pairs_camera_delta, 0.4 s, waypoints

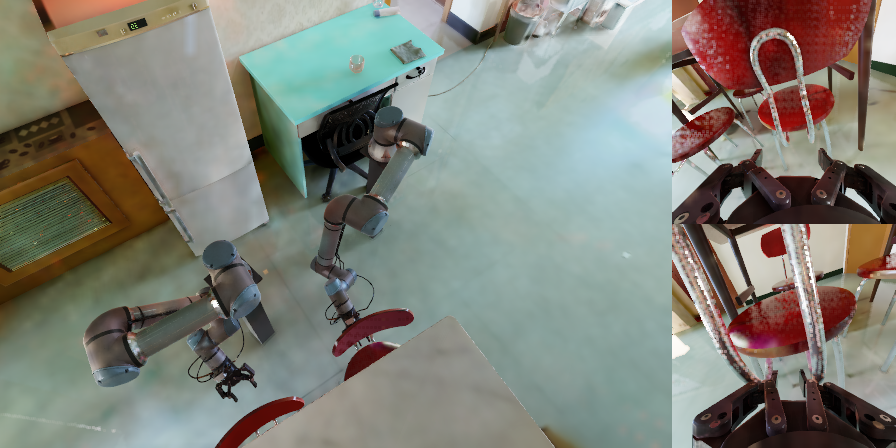R 127 531 1825, 48 86 17, -88 48 3, 37. L -351 668 1586, 58 79 21, -80 60 -5, 88. Camera 1455, 0 -51 -86

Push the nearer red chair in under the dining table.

R: position x=+2 y=+54 z=-33 rotation rx=-0.4 ry=-1.7 rz=-3.3 grip=+1 | L: position x=+0 y=+0 z=+0 rotation rx=+0.0 ry=+0.1 rz=+0.1
